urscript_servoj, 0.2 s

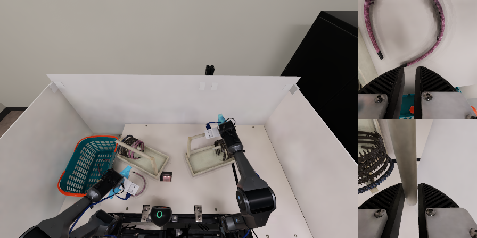R joints 9 91 -85 -24 58 -84, 429 -295 241, 57 -25 -78, 82 28 50, 17. L joints -26 65 -30 16 53 82, 188 262 65, 22 13 -97, -88 45 -14, 15. Camera -61 -38 923, 64 0 -77, 1 -100 1
servoj([0.1622, 1.5801, -1.4770, -0.4171, 1.0069, -1.4679]) # right
rq_move(208) # right
servoj([-0.4502, 1.1364, -0.5293, 0.2792, 0.9203, 1.4390]) # left
rq_move(215) # left

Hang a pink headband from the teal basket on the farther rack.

rq_move(255) # right
servoj([-0.4710, 1.0807, -0.4854, 0.2577, 0.9179, 1.6328]) # left
